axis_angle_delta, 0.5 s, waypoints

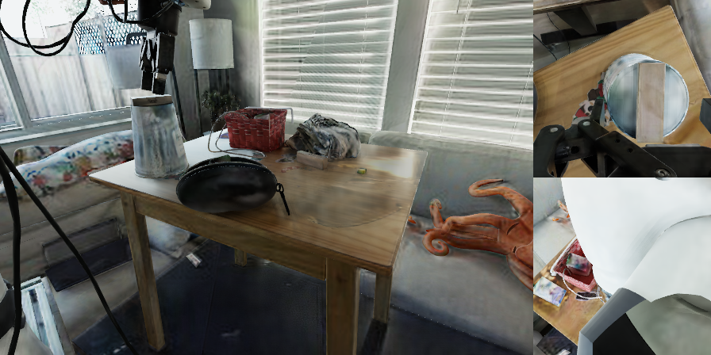R 348 167 163, -25 4 -97, 17 99 0, 87. Camera 97 -441 231, 62 68 -38, 73 -68 -2

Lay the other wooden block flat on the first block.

position: 14.0 -13.1 -3.0; rotation: -0.12 -0.97 0.19 32.1; gripper: 8.7
